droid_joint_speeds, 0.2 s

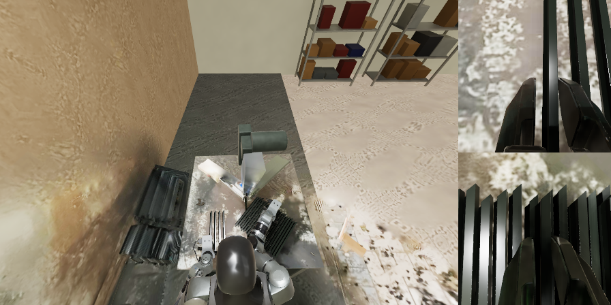R joints -79 19 -73 17 -44 58 -10, 371 -217 25, 43 -39 -81, -66 -75 1, 12. L joints 6 30 -11 -44 -52 49 46, 222 147 16, 73 3 -69, 3 -100 -1, 18. Camera -53 14 1055, 66 1 -75, -1 -100 -3

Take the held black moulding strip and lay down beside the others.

[-0.46, 0.42, 0.01, -0.38, -0.11, 0.35, -0.30, 1.00, -0.53, 0.16, 0.51, -0.57, -1.46, 0.89, 0.79, 0.79]
